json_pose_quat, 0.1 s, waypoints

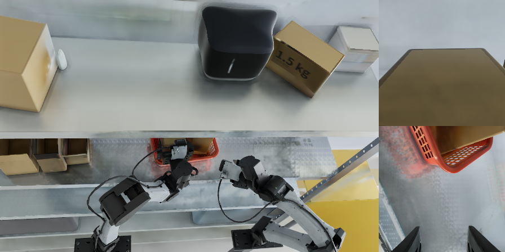R 227 -187 540, 69 17 -71, 72 -28 64, 41. L 353 45 529, 99 12 -1, 12 -99 1, 98. Camera -257 200 1647, 51 -17 -84, -9 -98 15
{"right": {"position": [0.227, -0.187, 0.540], "rotation": [0.162, 0.719, 0.579, 0.348], "gripper": 0.041}, "left": {"position": [0.353, 0.045, 0.529], "rotation": [0.041, -0.708, -0.047, -0.704], "gripper": 0.098}}

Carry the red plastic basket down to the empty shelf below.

{"right": {"position": [0.222, -0.186, 0.531], "rotation": [0.168, 0.672, 0.669, 0.270], "gripper": 0.040}, "left": {"position": [0.317, 0.045, 0.581], "rotation": [0.056, -0.713, -0.040, -0.697]}}
